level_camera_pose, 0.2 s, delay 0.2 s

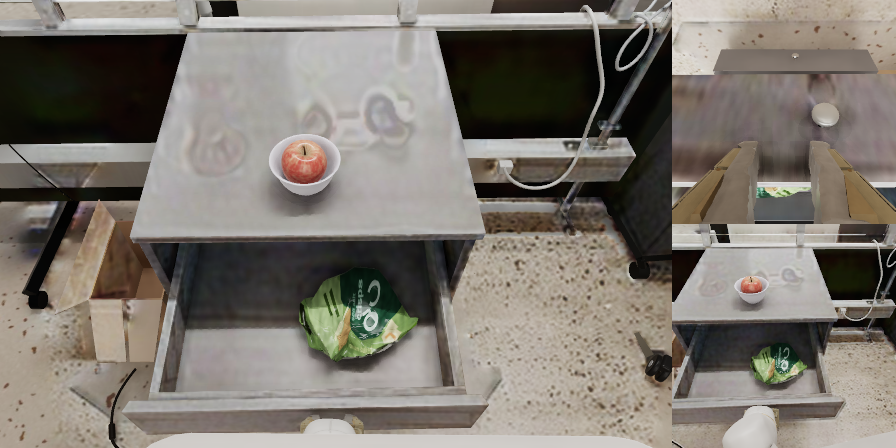R -6 829 220, 0 84 55, -100 0 -1, 39. Camera 1149, 0 80 60, 100 0 0
R499707305500584555400500499039

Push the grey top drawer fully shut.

R499707307500584555400501499040
